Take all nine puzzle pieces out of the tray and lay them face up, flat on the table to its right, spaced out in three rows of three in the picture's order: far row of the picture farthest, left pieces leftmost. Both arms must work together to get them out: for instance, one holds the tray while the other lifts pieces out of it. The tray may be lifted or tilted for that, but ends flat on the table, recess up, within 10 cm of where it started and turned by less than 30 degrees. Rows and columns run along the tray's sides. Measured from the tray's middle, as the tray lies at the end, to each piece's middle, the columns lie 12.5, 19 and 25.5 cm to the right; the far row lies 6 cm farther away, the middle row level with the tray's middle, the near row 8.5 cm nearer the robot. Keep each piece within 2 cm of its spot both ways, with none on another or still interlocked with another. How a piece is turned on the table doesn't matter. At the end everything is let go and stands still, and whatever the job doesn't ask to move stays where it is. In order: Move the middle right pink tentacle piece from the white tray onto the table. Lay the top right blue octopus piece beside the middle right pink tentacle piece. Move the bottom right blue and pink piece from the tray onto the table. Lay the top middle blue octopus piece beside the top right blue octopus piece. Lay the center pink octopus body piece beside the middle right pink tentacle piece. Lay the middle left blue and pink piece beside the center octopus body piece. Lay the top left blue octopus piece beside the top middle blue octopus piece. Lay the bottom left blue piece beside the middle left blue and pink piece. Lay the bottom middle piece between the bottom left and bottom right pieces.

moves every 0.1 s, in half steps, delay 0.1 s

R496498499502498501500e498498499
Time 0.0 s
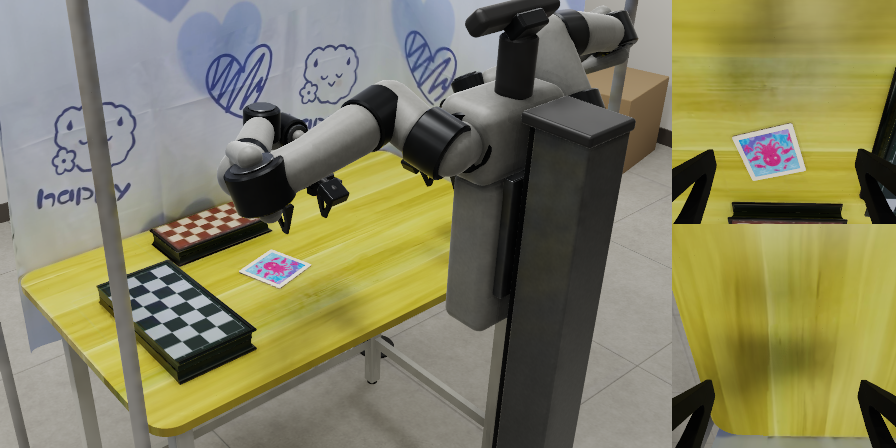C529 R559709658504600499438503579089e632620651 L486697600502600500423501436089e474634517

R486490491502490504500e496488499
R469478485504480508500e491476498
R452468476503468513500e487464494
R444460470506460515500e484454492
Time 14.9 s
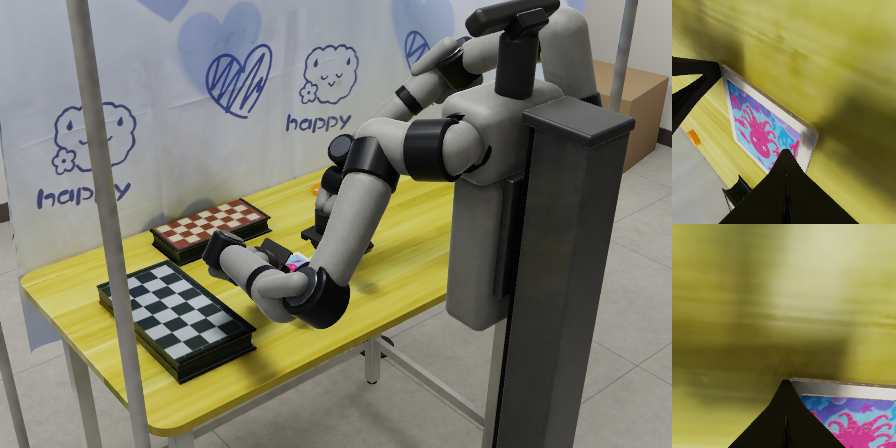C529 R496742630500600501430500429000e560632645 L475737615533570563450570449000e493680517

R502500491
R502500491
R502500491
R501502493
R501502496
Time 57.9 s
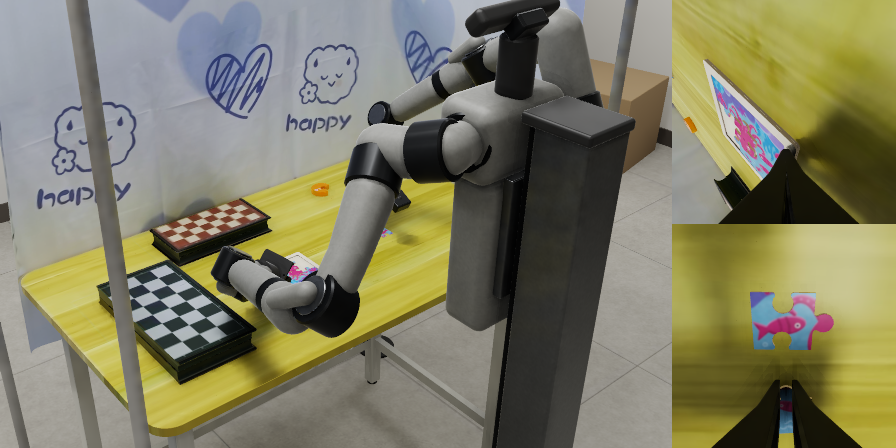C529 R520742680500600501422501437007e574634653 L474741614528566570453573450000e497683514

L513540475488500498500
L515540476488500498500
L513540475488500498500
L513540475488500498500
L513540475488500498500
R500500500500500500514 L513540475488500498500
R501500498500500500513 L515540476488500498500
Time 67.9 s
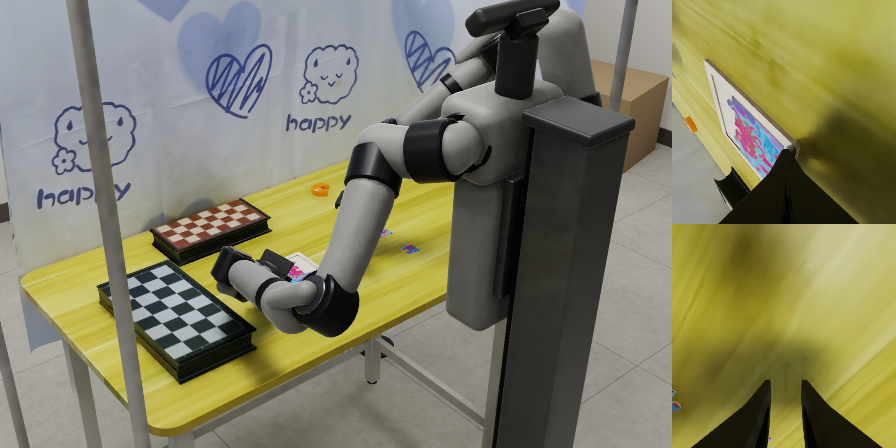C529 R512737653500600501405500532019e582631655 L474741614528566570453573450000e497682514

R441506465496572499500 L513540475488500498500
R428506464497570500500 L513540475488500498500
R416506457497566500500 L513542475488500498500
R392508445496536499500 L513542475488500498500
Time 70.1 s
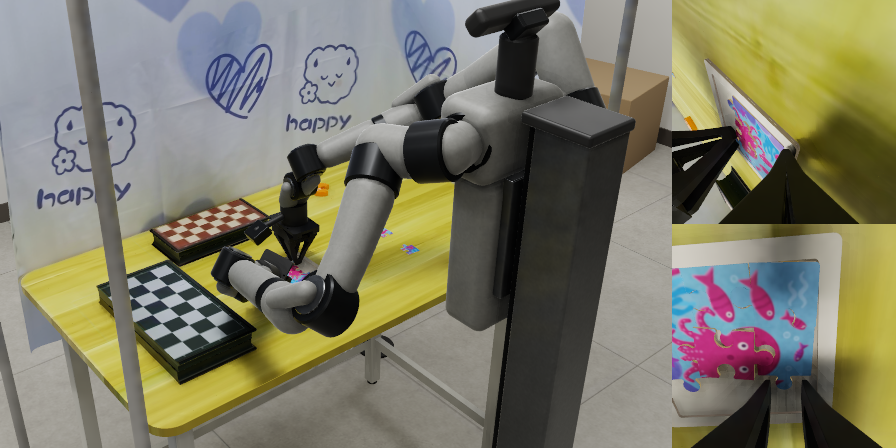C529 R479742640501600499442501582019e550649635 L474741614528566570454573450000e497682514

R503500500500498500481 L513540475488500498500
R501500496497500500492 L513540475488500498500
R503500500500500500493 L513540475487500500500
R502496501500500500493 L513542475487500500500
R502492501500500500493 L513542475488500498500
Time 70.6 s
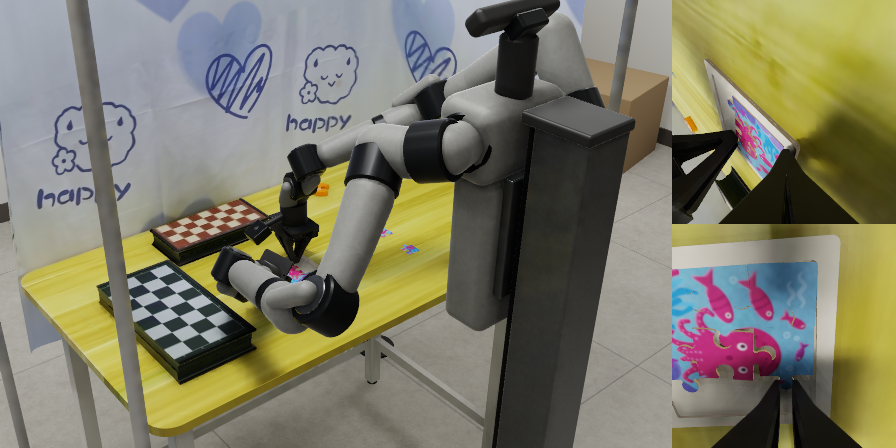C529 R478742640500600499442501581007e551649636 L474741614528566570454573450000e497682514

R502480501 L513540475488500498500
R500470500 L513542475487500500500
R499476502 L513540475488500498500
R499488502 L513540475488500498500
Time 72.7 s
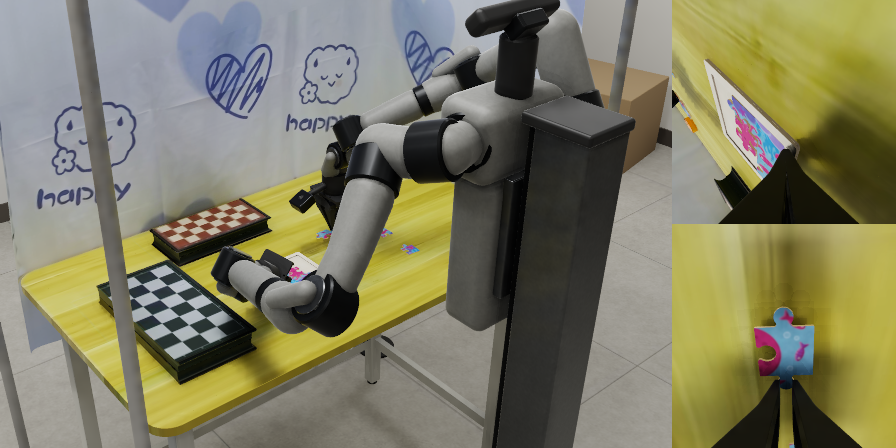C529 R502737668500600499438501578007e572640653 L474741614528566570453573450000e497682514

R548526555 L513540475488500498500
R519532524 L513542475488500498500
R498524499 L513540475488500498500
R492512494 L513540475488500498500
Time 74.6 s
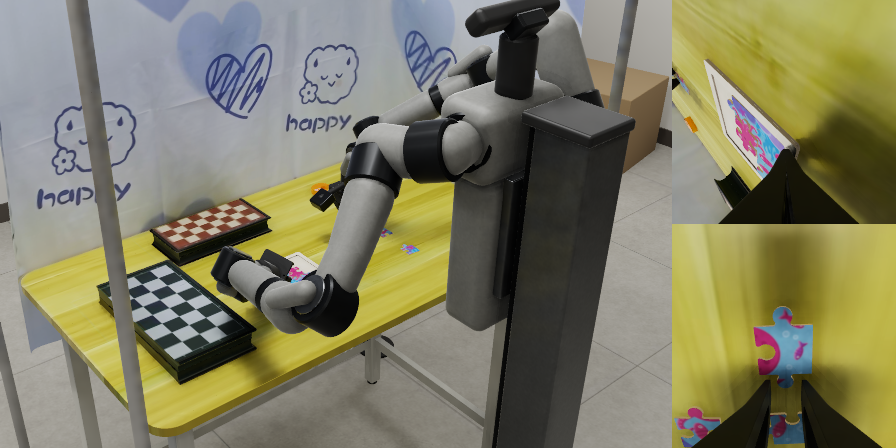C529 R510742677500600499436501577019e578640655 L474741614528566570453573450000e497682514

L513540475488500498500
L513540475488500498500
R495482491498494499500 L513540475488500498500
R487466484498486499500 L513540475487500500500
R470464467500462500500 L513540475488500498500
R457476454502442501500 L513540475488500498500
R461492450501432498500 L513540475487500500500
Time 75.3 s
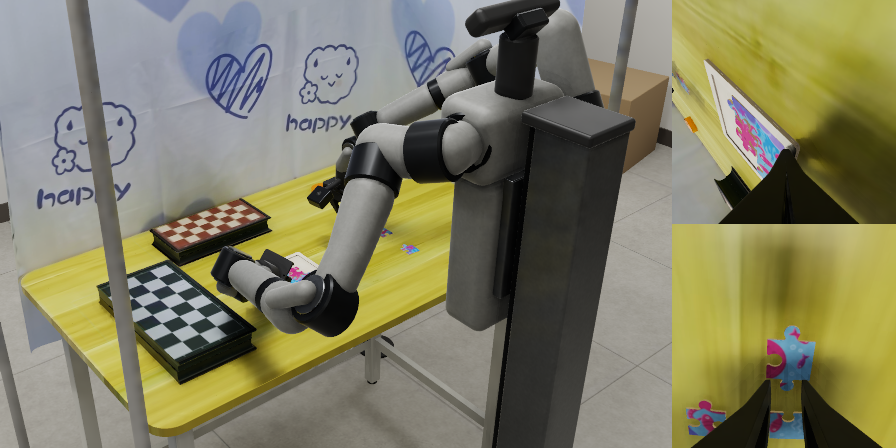C529 R506738673500600499424501566019e577637655 L474741614528566570453573450000e497682514

R458494444500430500500 L513540475488500498500
R462494455500432500500 L513540475488500498500
R469494469501434498500 L513540475488500498500
R470496467501434498500 L513540475488500498500
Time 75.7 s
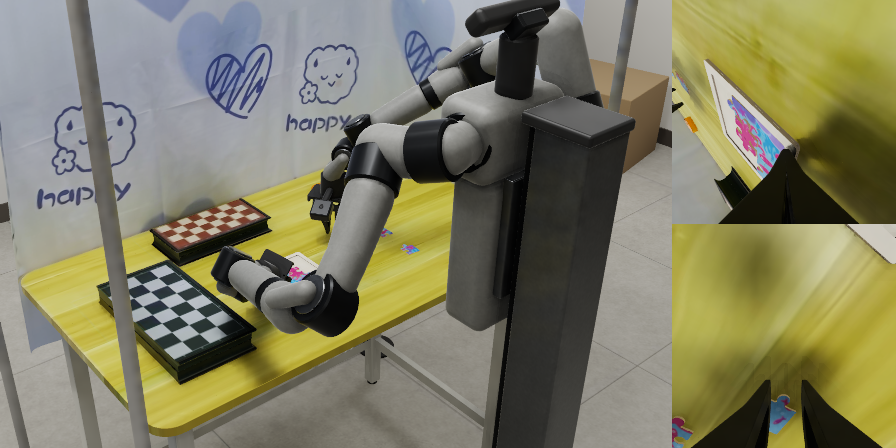C529 R498737662500600498402500522019e572636653 L474741614528566570453573450000e497682514

R468496461501434498500 L513540475488500498500
R466496456503434500500 L513540475488500498500
R463498457503434500500 L513540475488500498500
R452498445503436500500 L513540475488500498500
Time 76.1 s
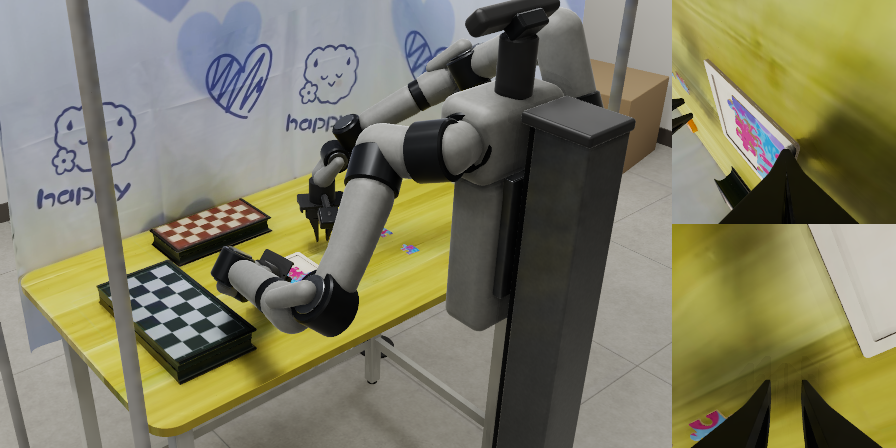C529 R492737654500600499403500475019e566636649 L474741614528566570453573450000e497682514

R442498432500442500500 L513540475488500498500
R429500410499466502500 L513540475488500498500
R423502401499488502500 L513540475488500498500
R446516430 L513540475488500498500
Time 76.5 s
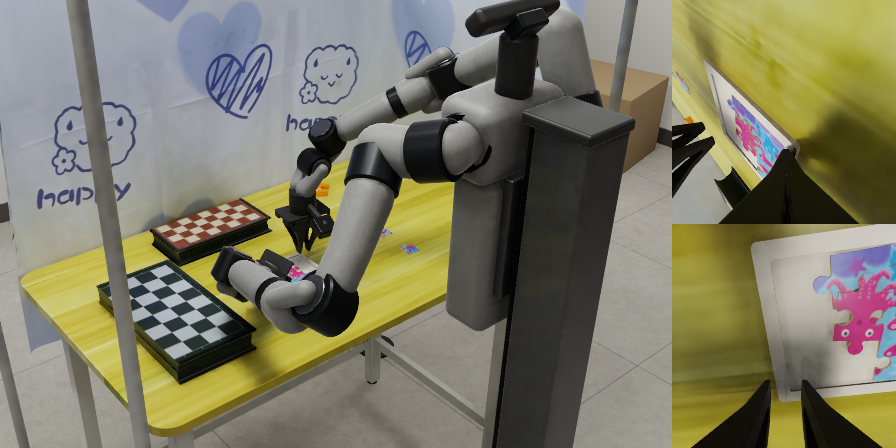C529 R481737641500600500416500446019e555639642 L474741614528566570453573450000e496682514

R469526462 L513540475488500498500
R495524493 L513542475488498498500
R503516503 L513540475488500498500
R499506504 L513540475488500498500
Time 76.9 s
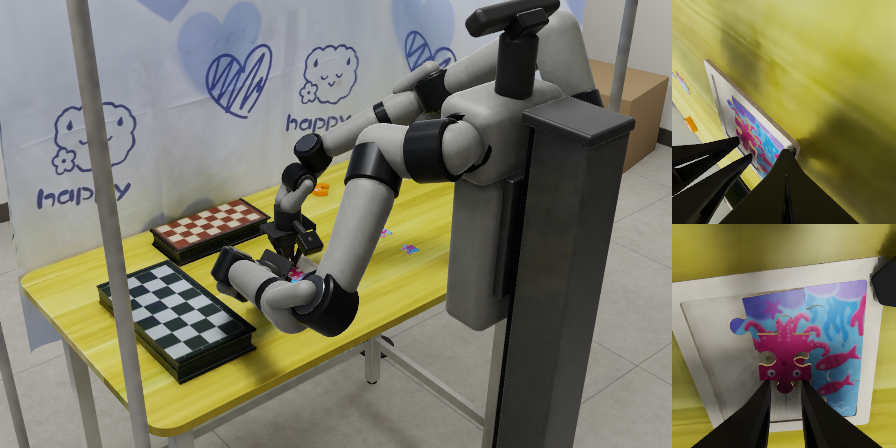C529 R475741633500600500416500446019e550643636 L474741614528566570453573450000e496682514

R499504504 L513540475488500498500
R500504500 L513540475488500498500
R503504500 L513542475488500498500
L513540475488500498500
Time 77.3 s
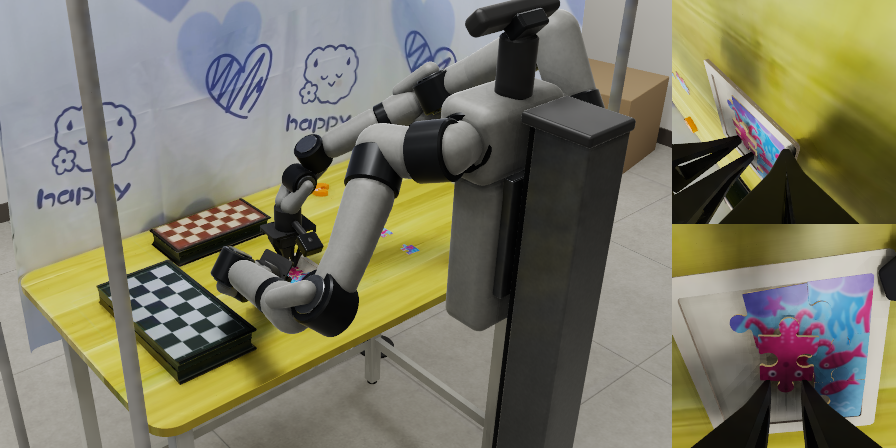C529 R475742634500600500416500446019e550643635 L474741614528566570453573450000e496682514

L513540475488498498500
L513540475488498498500
L513540475488500498500
L513540475487500500500
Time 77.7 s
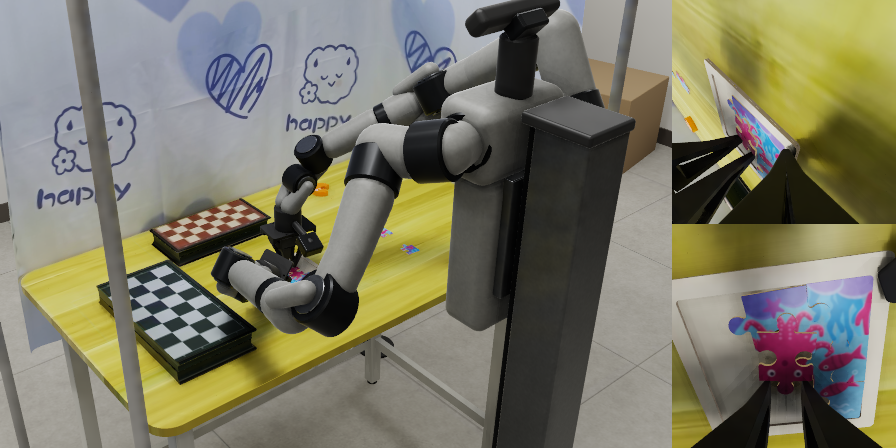C529 R475742634500600500416500446019e550643635 L474741614528566570454573450000e496682514

L513542475487500500500
L513540475487500500500
L513540475487500500500
R500500500500500500481 L513540475487500500500
R500500500500500500481 L513540475487500500500
R500500500500500500493 L513540475487500500500
R500500500500500500493 L513540475487500500500
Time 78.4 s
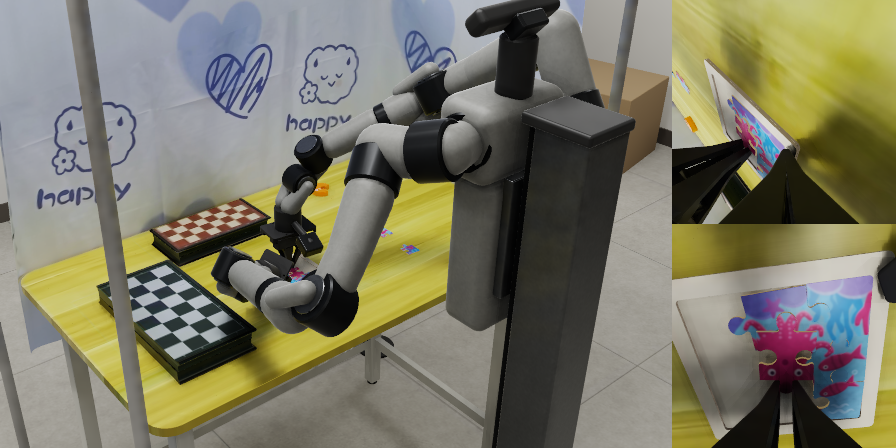C529 R475742634500600500416500446007e550643636 L474741614528566570454573450000e496682514

R500500500500500500493 L513540475487500500500
L513542475487500500500
L513542475487500500500
R500496500 L513540475487500500500
R500492500 L513540475487500500500
R500482500 L513542475487500500500
R500472503 L513540475487500500500
R501478506 L513540475487500500500
R502490507 L513542475487500500500
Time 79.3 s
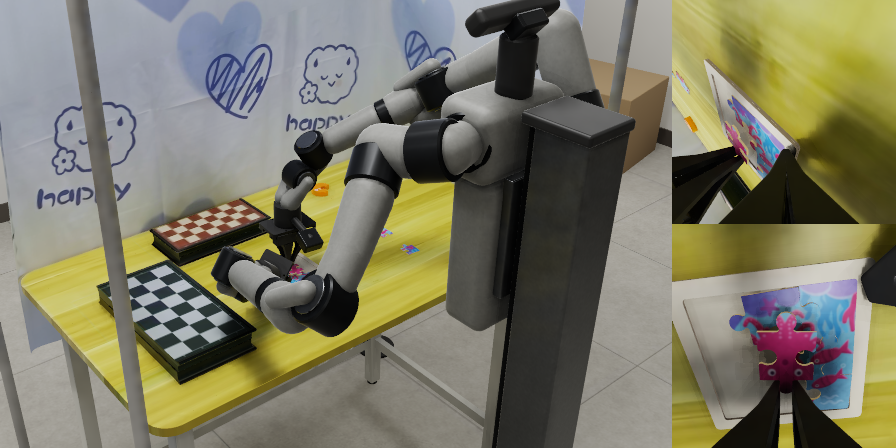C529 R475739633499600499416499446007e550642637 L474741614528566570454573450000e496682514

R503500505 L513542475487500500500
R503500503 L513540475488500498500
L513540475488500498500
L513540475487500500500
L513540475487500500500
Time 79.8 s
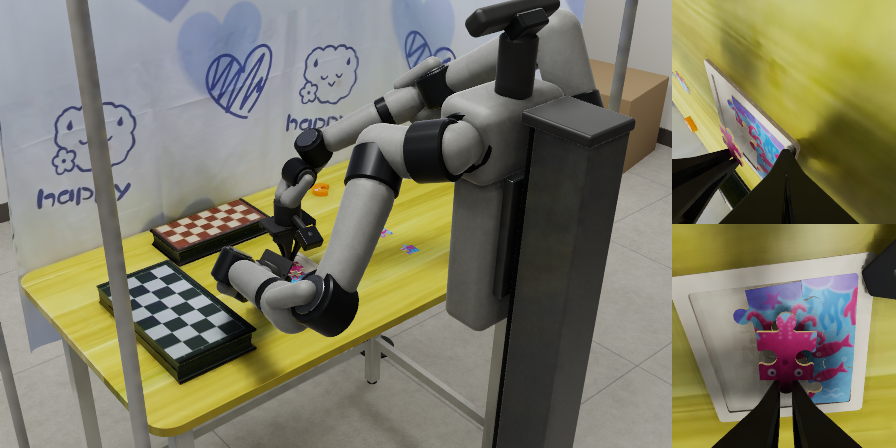C529 R475738633500600500416500446007e551641637 L474741614528566570454573450000e496682514

L513540475488500498500
R530494527 L513540475488500498500
R556488551 L513540475487500500500
R584490587501498498493 L513542475487500500500
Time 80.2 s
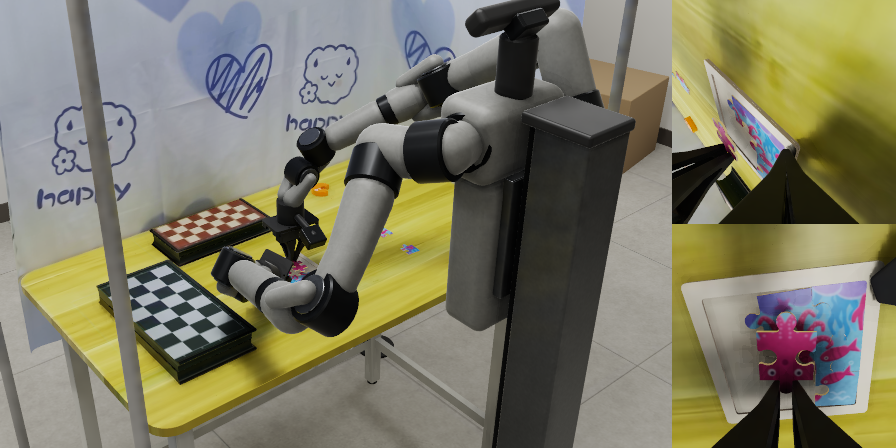C529 R478737634500600499417500445007e553640639 L474741614528566570454573450000e496682514

R597496606503494500493 L513542475488500498500
R604498603500488500493 L513540475488500498500
R602498597500486500493 L513540475487500500500
R593506589502488501493 L513540475487500500500
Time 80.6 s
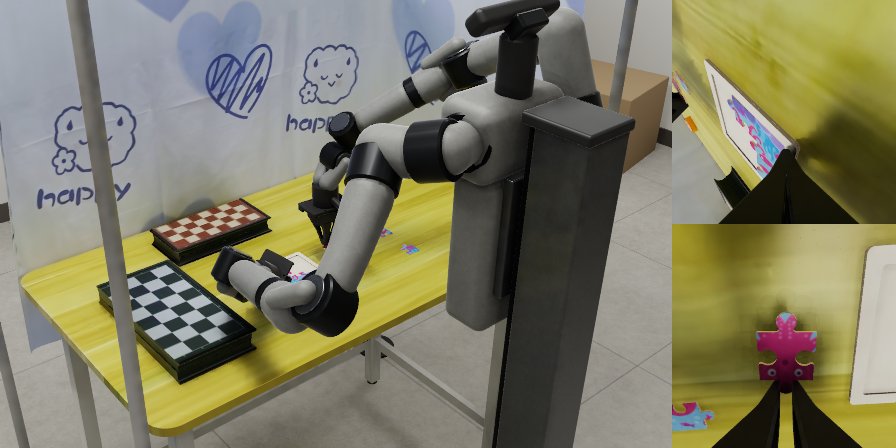C529 R497737653500600500419500441007e565634649 L474741614528566570454573450000e496682514

R586514581500490500493 L513540475488500498500
R553524543 L513540475488500498500
R522532518 L513540475487500500500
R502524494 L513540475487500500500
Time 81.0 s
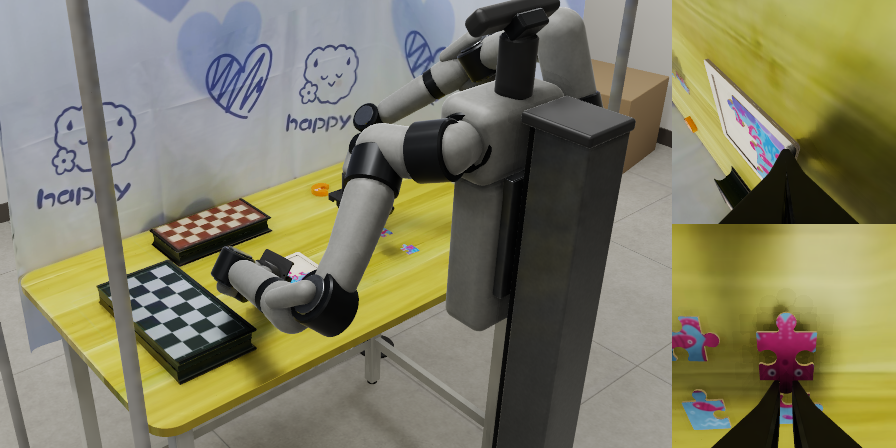C529 R511740668501600501422501437007e572633652 L474741614528566570454573450000e496682514

R496512486 L513542475488500498500
R495502493 L513542475488500498500
R495500496 L513540475487500500500
R495500496 L513540475487500500500
R495500496 L513540475488500498500
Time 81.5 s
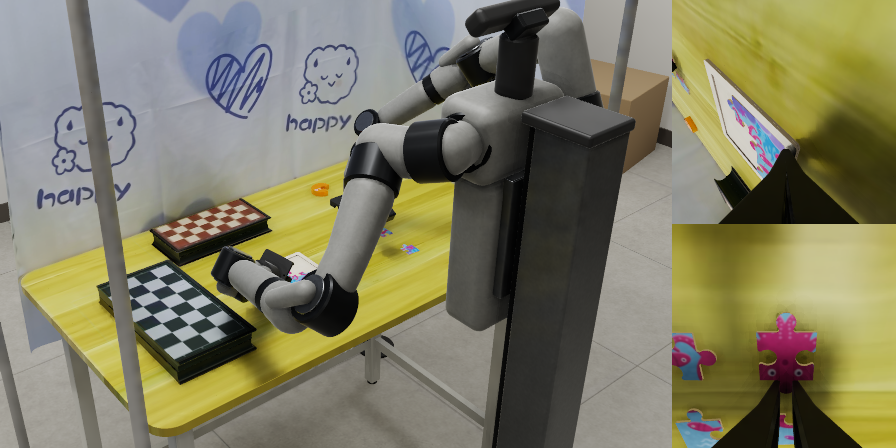C529 R511742666501600500422501437007e572634652 L474741614528566570454573450000e496682514

L513542475488500498500
L513540475488500498500
L513540475487500500500
L513540475487500500500
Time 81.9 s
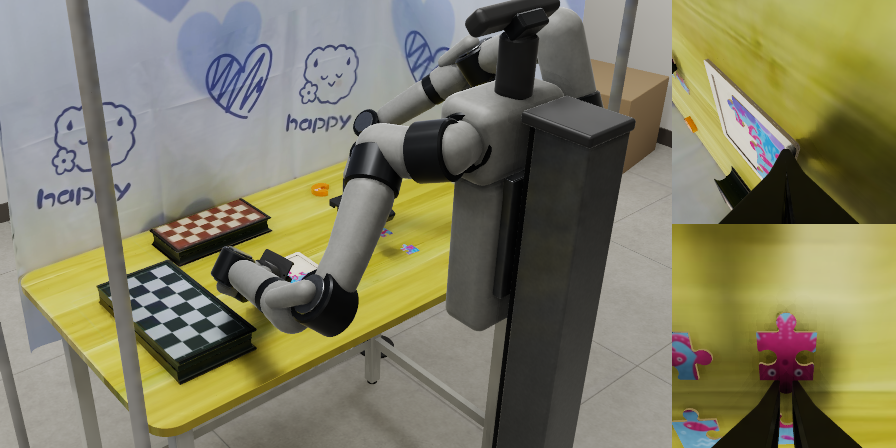C529 R511742666501600500423501436007e572634652 L474741614528566570453573450000e496682514

R498500499500500500514 L513542475488500498500
R498500499500500500513 L513540475488500498500
R500500500500500500511 L513540475488500498500
L513540475488500498500
L513540475488500498500
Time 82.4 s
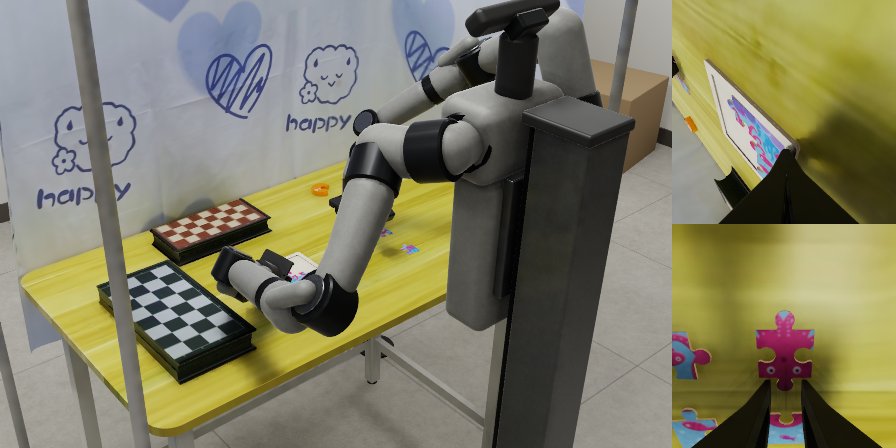C529 R510742666500600500423500436019e572634652 L474741614528566570453573450000e496682514

L513542475487500500500
L513540475488500498500
R494482492500510500500 L513540475488500498500
R486466483500520500500 L513540475488500498500
R469468472502544501500 L513540475487500500500
R461480468503562500500 L513540475488500498500
R469496462501570498500 L513540475488500498500
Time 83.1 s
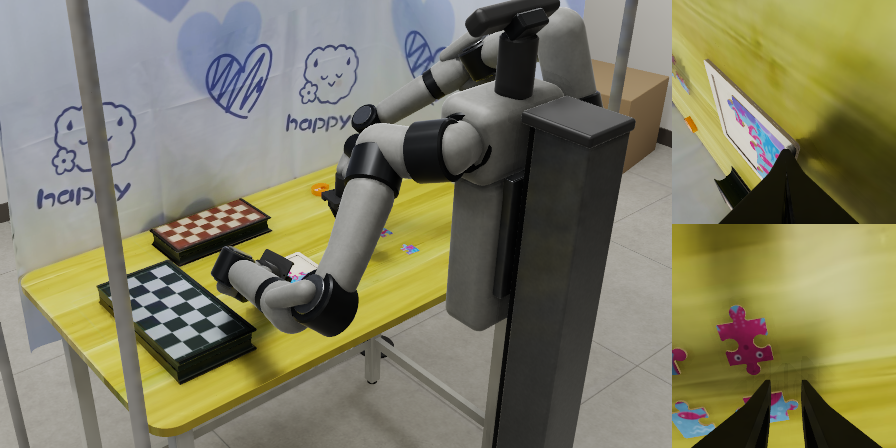C529 R505737662499600500411499455019e573632653 L474741614528566570453573450000e496682514

R473502460498570499500 L513540475488500498500
R479506462497570497500 L513540475487500500500
R478506461497568497500 L513542475488500498500
R472500456498568499500 L513540475488500498500
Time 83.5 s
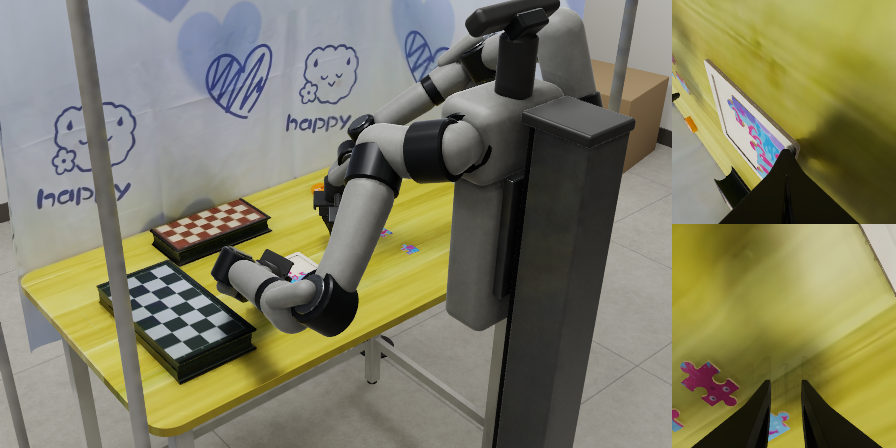C529 R500737657500600501400500504019e573633653 L474741614528566570453573450000e496682514

R467498449498568499500 L513540475488500498500
R467502449497568500500 L513540475488500498500
R465502448497566500500 L513540475488500498500
R460504441497568500500 L513540475488500498500
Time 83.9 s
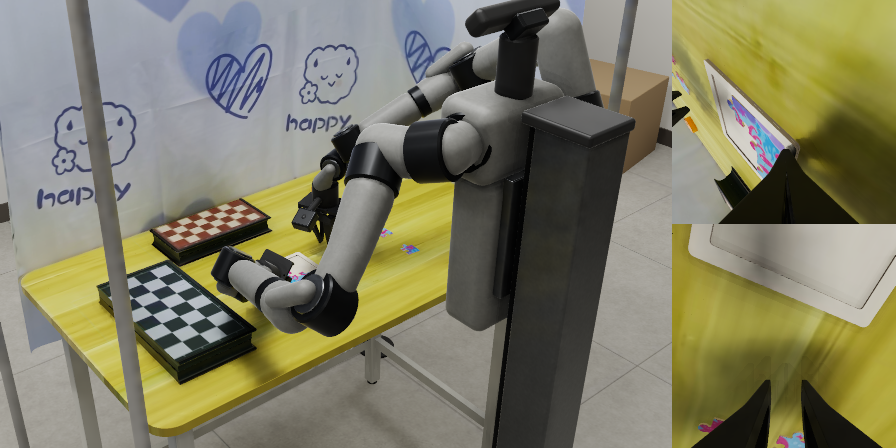C529 R494737650500600501414500552019e567639650 L474741614528566570453573450000e496682514

R452502435497568500500 L513542475488500498500
R438506418496542499500 L513540475488500498500
R425510402496516499500 L513540475488500498500
R438518418 L513540475488500498500
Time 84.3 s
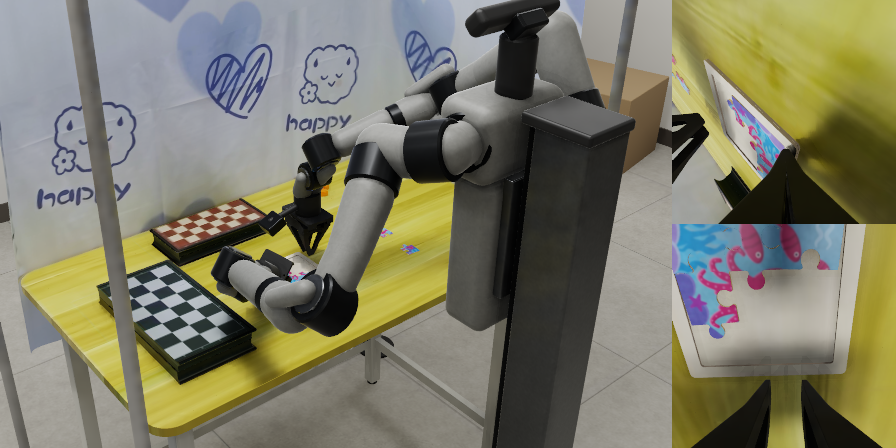C529 R484738639501600500440501580019e557647642 L474741614528566570453573450000e496682514

R461522447 L513540475488500498500
R490522484 L513542475488500498500
R502516501 L513542475487500500500
R500506500 L513540475487500500500
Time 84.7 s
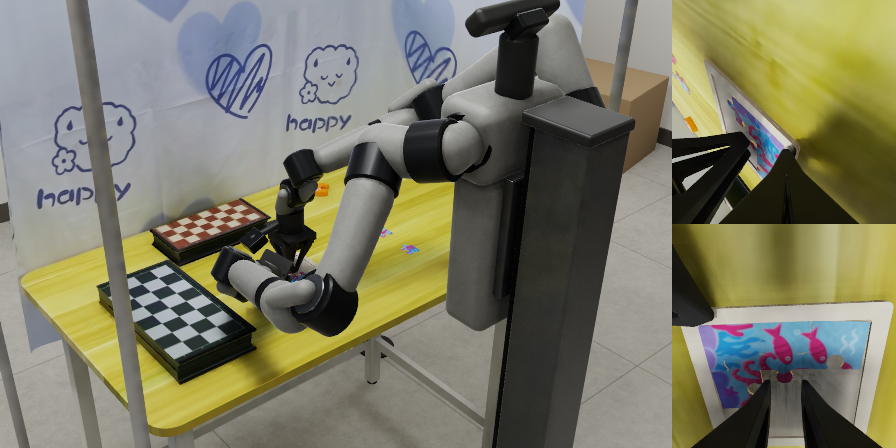C529 R477741630501600498440502580019e549651633 L474741614528566570453573450000e496682514

R500504500 L513540475488500498500
R500504497 L513542475487500500500
R500504497 L513540475487500500500
L513540475488500498500
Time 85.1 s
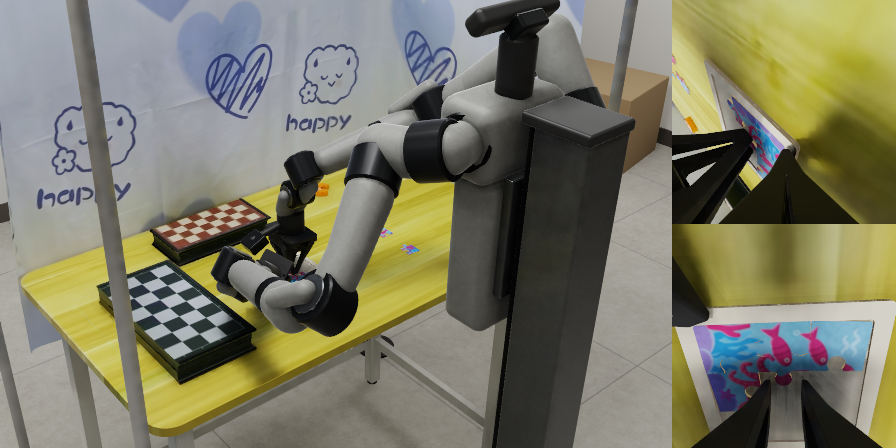C529 R477742630501600499440501580019e549651633 L474741614528566570453573450000e496682514

L513542475488500498500
L513540475488500498500
L513540475487498500500
L513542475487498500500
L513540475488500498500
L513540475488500498500
L513540475488500498500
R501492498 L513540475488500498500
R501482498 L513540475488500498500
R498484499 L513540475488500498500
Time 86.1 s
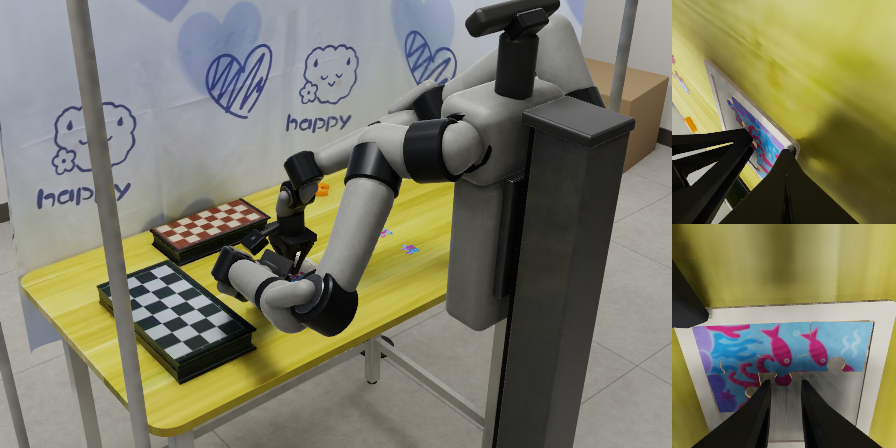C529 R477742630500600499440501580019e549651633 L474741614528566570453573450000e496682514

R500490500 L513540475488500498500
R503504500 L513540475488500498500
R503510503 L513540475488500498500
R503510500 L513540475488500498500
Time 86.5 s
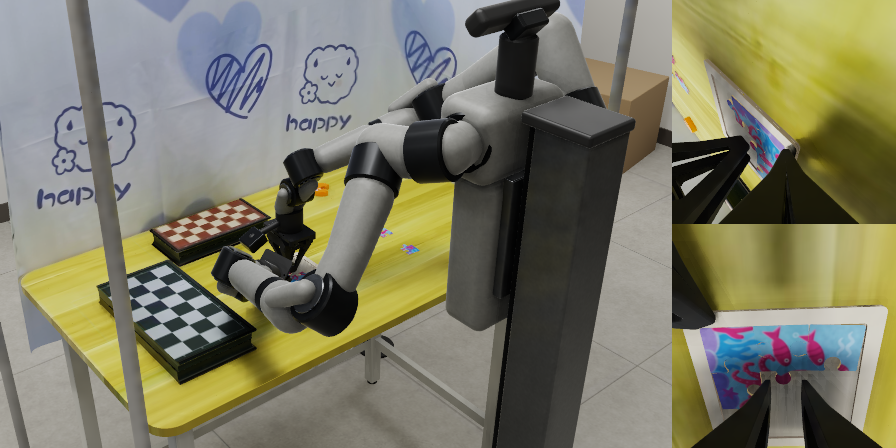C529 R477741630500600499440501580019e549651633 L474741614528566570453573450000e496682514

R501508498 L513540475488500498500
L513540475488500498500
L513540475488500498500
L513542475488500498500
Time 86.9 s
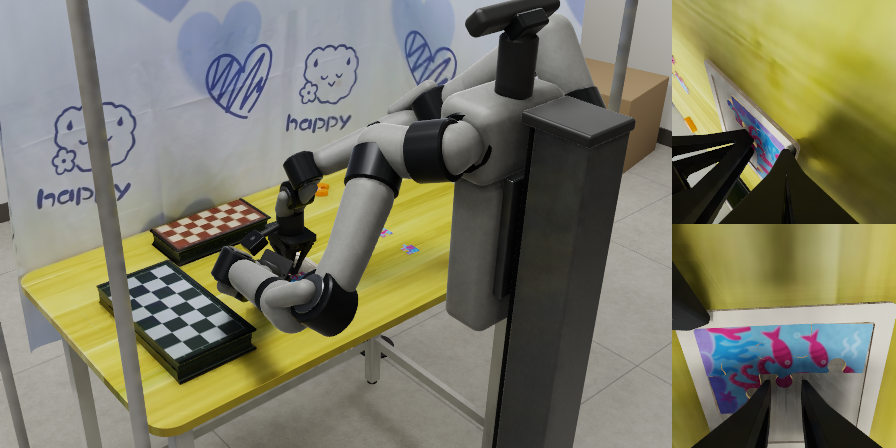C529 R477742630501600499440501580019e549651633 L474741614528566570453573450000e496682514

L513540475488500498500
L514542473488500498500
L513540475488500498500
L513540475488500498500
L513540475488500498500
R500490497 L513540475488500498500
R501482498 L513542475488500498500
R500484500 L513540475488500498500
R499490502 L513540475488500498500
R503502505 L513542475488500498500
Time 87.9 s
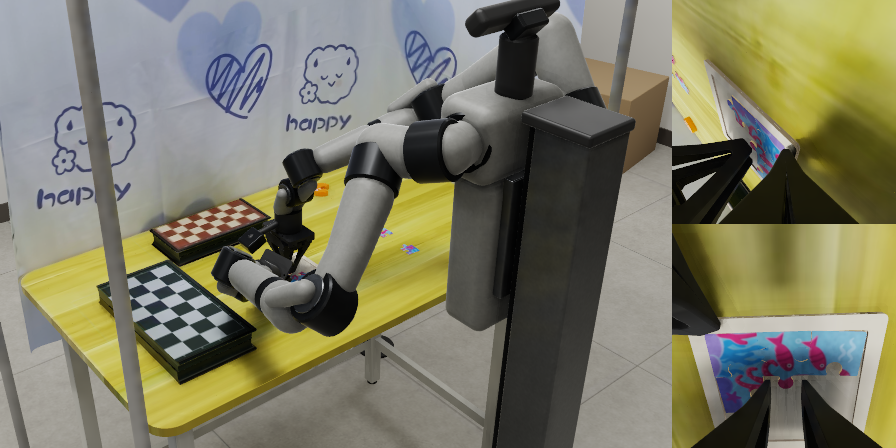C529 R476740629499600498439501579019e549650633 L474741614528566570453573450000e496682514

R503510505 L513540475488500498500
R505510504 L513540475488500498500
R503508500 L513540475488500498500
L513540475488500498500
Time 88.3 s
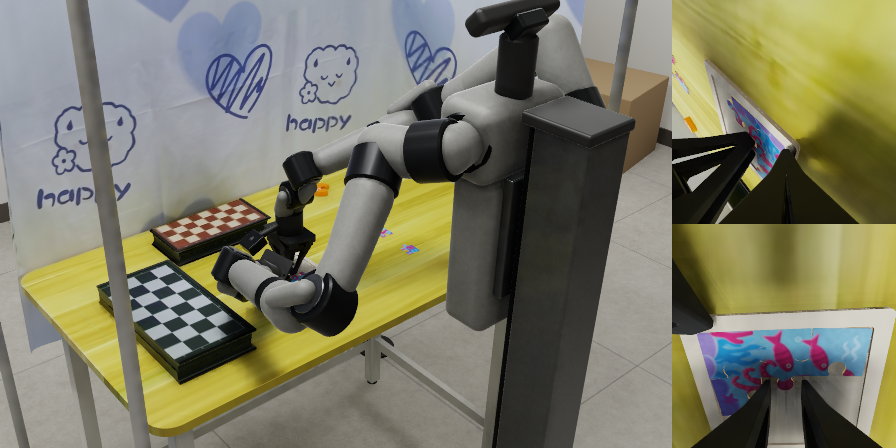C529 R477742629500600499440501580019e549651632 L474741614528566570453573450000e496682514

L513540475488500498500
L513540475488500498500
L513540475488500498500
L513540475488500498500
L514540473488500498500
L513542475488500498500
L513540475488500498500
R502500501501498498481 L513540475488500498500
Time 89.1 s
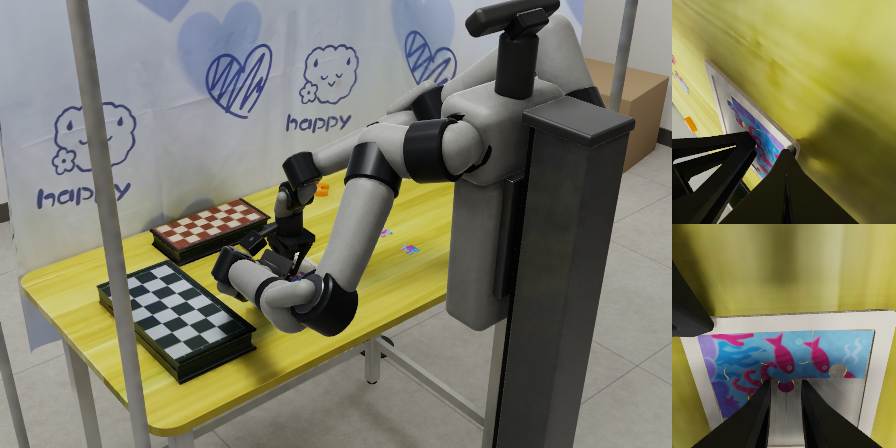C529 R476742629500600499440501580019e549651632 L474741614528566570453573450000e496682514

R502500501501498498481 L513540475488500498500
R500498500500500500493 L513540475488500498500
R500500500500500500493 L513540475488500498500
R500500500500500500493 L513540475488500498500
L513540475488500498500
L513540475488500498500
R503500503 L513540475488500498500
R505498504 L513540475488500498500
R511498512 L513540475488500498500
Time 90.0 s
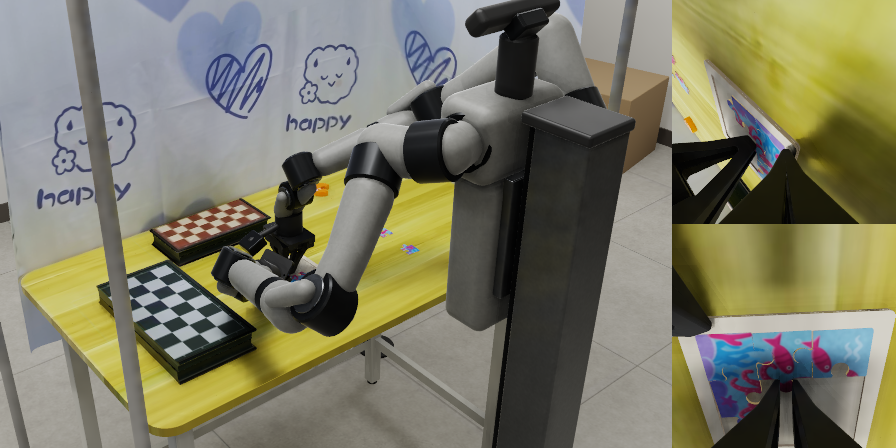C529 R476742630500600499440501580007e549651632 L474741614528566570453573450000e496682514

R517500517 L513540475488500498500
R522502521 L513540475488500498500
R522502521 L513542475488500498500
R513496513 L513540475488500498500
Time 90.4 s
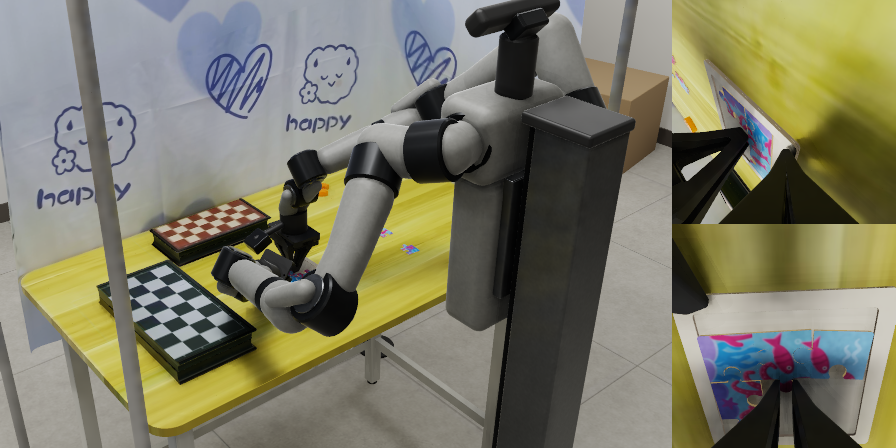C529 R479742631500600498439501580007e551651635 L474741614528566570453573450000e496682514

R506492508 L513540475488500498500
R502480504 L513540475488500498500
R500472503 L513540475488500498500
R501480506 L513540475488500498500
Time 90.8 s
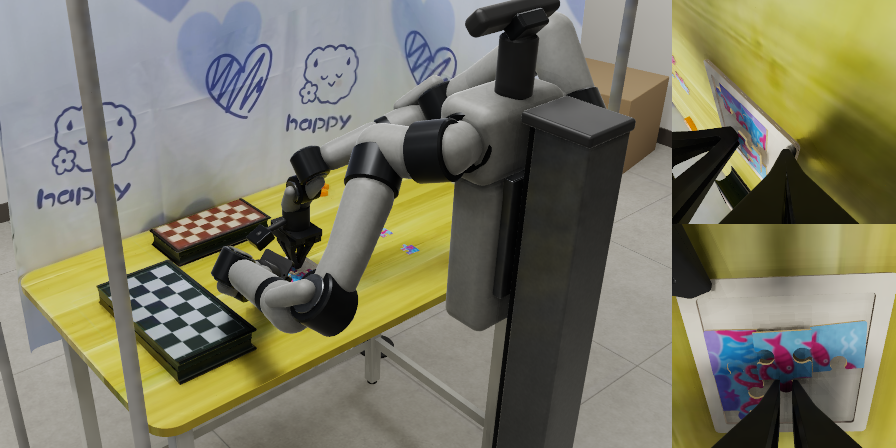C529 R480740632500600499439501579007e552650637 L474741614528566570453573450000e496682514

R503492505 L513540475488500498500
R506500502 L514542473488500498500
R504500501 L513540475488500498500
L513540475488500498500
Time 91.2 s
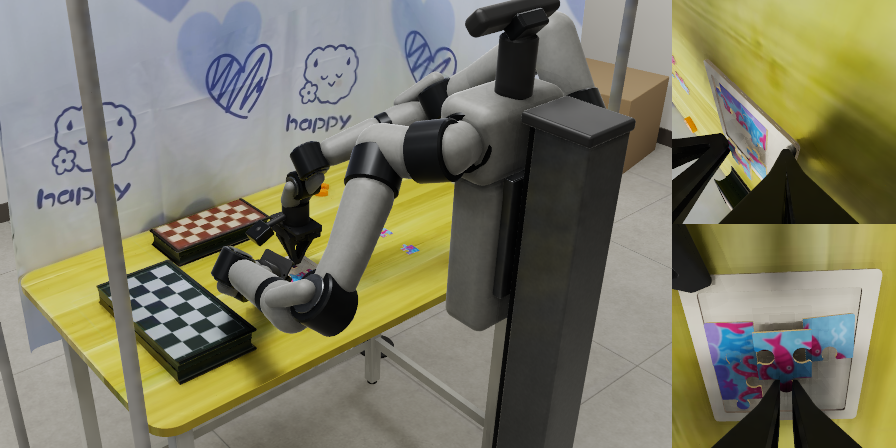C529 R479738633499600499439500579007e552649637 L474741614528566570453573450000e496682514

L513540475488500498500
L513540475488500498500
L513542475488500498500
L513540475488500498500
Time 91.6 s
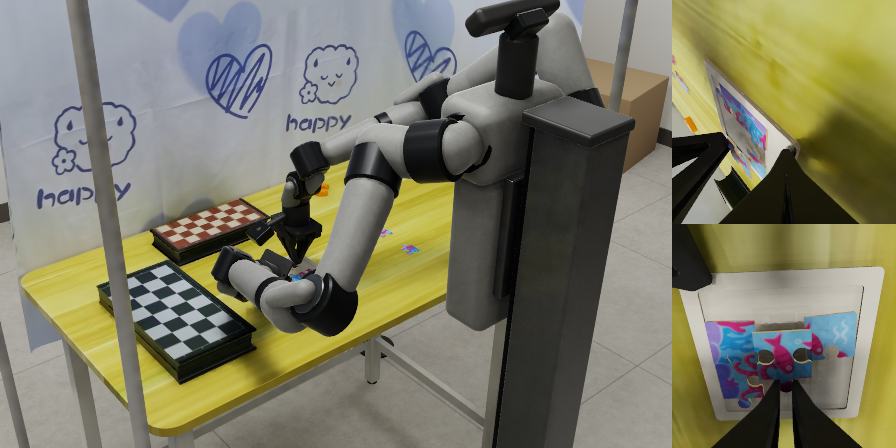C529 R480738633500600499439501580007e554648638 L474741614528566570453573450000e496682514

L513540475488500498500
R529494524 L513540475488500498500
R556488546 L513540475488500498500
R588494585503498500493 L513540475488500498500
R604500603504496498493 L513540475488500498500
R599512597 L513540475488500498500
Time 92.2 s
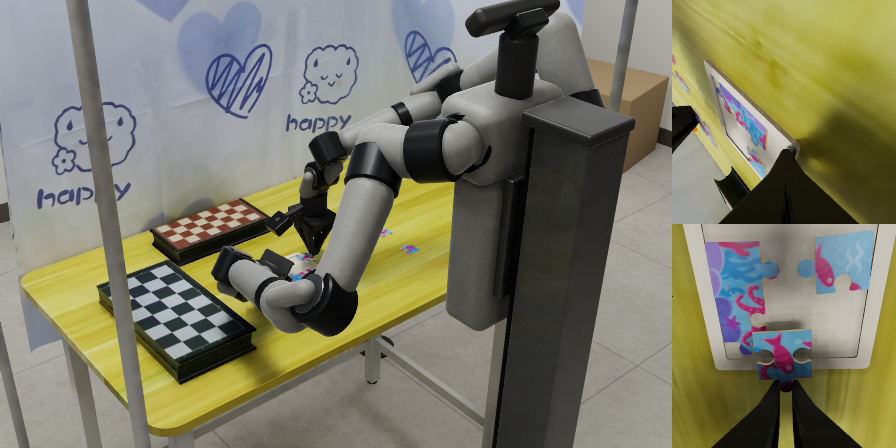C529 R492736641500600498438502578007e563646646 L474741614528566570453573450000e496682514

R586518584503498500493 L513540475488500498500
R548526545 L513540475488500498500
R517530517 L513542475488500498500
R493520499 L513540475488500498500
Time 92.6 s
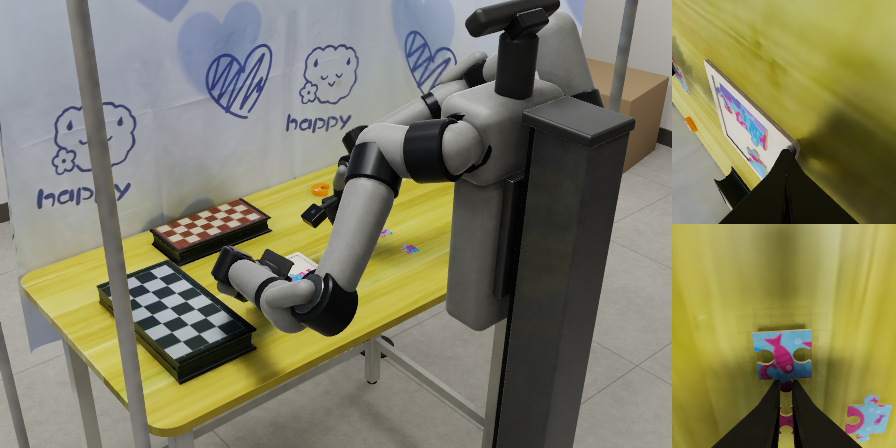C529 R507740655502600499438502578007e576643654 L474741614528566570453573450000e496682514

R493510496 L513540475488500498500
R493502502 L513540475488500498500
R493502502 L513540475488500498500
R493500502 L513540475488500498500
R493502502 L514540473488500498500
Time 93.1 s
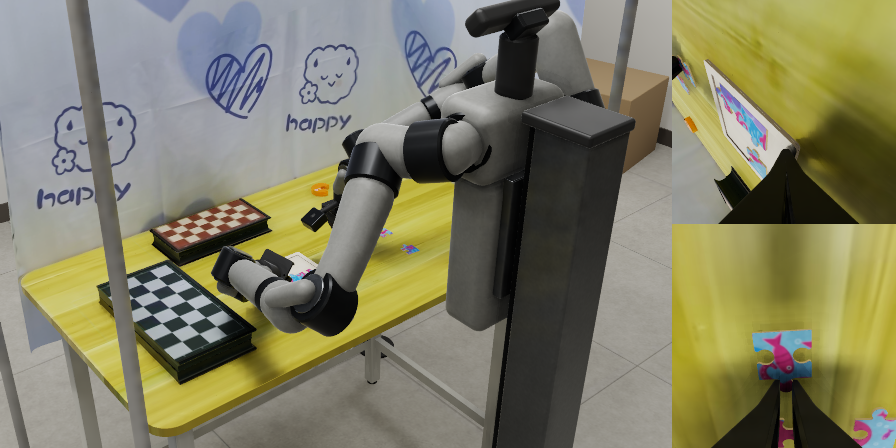C529 R506742654502600498437502578007e575644653 L474741614528566570453573450000e496682514

R494502501 L513540475488500498500
L513540475488500498500
L513540475488500498500
L513540475488500498500
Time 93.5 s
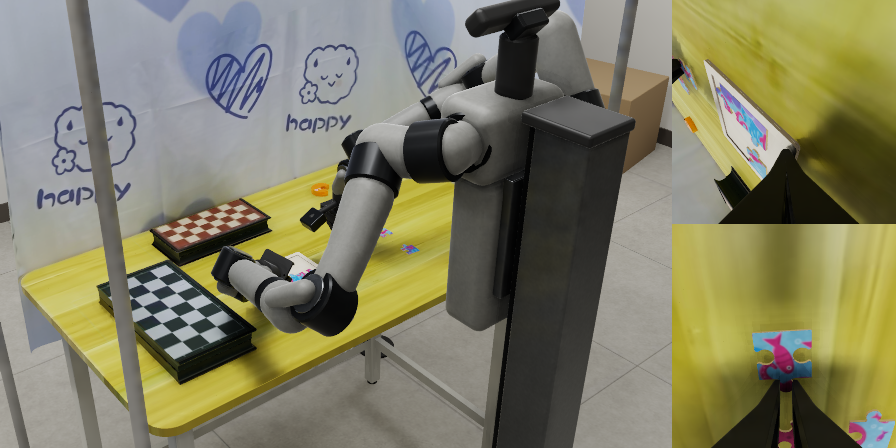C529 R506742654501600499437502578007e575644653 L474741614528566570453573450000e496682514

L513540475488500498500
R500500500500498500514 L513540475488500498500
R500500500500498500513 L513540475488500498500
R503500500500500500511 L513540475488500498500
L513540475488500498500
L513540475488500498500
